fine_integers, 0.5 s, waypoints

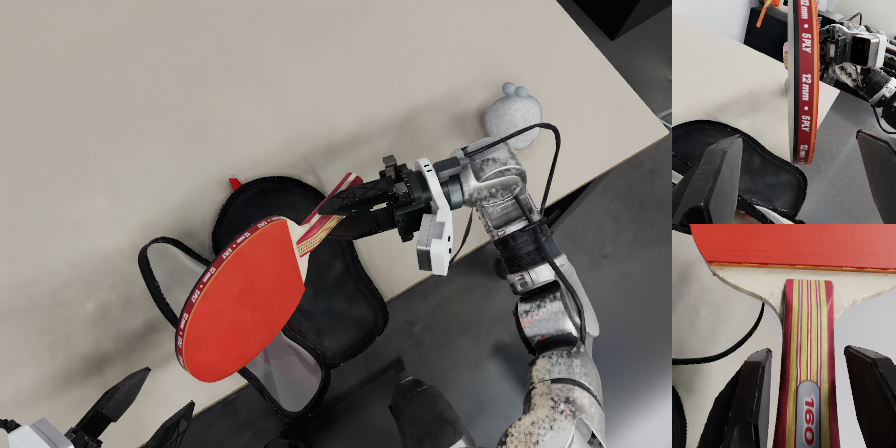R 305 -115 232, 27 96 -8, 34 -2 94, 32. L 233 103 269, 35 -93 -14, -87 -38 30, 53. Camera 110 3 844, 29 -18 -94, -54 -84 0
30452,-11498,23157,-6878,-21696,-20984,3179,23327,10270,26935,16814,-8049,11759,5296

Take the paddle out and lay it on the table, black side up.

30452,-11498,23157,-6878,-21696,-20984,0,25072,3795,25821,16773,-8129,11543,0
